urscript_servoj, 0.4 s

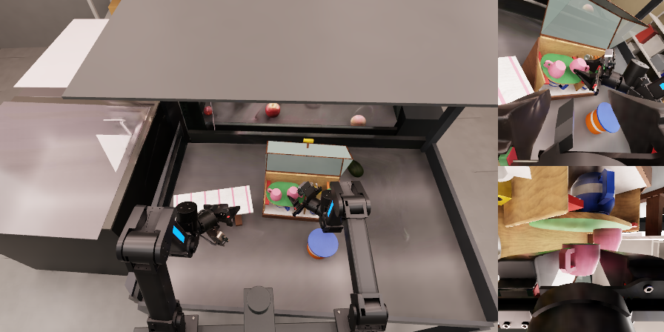R joints -2 168 77 66 -40 -16, 514 -152 144, 70 62 -34, -66 75 0, 50. L joints -7 109 27 54 39 161, 364 97 333, 60 -71 -38, -43 -68 59, 63. Camera -84 30 1219, 57 0 -82, -3 -100 -2
servoj([-0.0286, 2.9315, 1.3410, 1.1526, -0.6969, -0.2877]) # right
rq_move(104) # right
servoj([-0.1268, 1.9043, 0.4773, 0.9385, 0.6843, 2.8083]) # left
rq_move(64) # left

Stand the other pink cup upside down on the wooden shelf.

servoj([-0.0326, 2.9942, 1.3848, 1.1848, -0.6917, -0.3001]) # right
rq_move(144) # right
rq_move(62) # left
